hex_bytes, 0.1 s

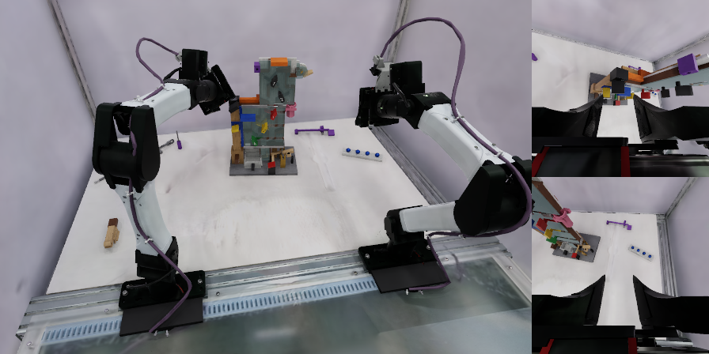R 290 457 823, -20 44 88, 98 0 22, 54. L -125 443 908, 21 39 90, 84 -53 3, 59. Camera 727, 0 63 77, 100 0 0

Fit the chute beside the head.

80080080080080080066380A7927D18157F982D554
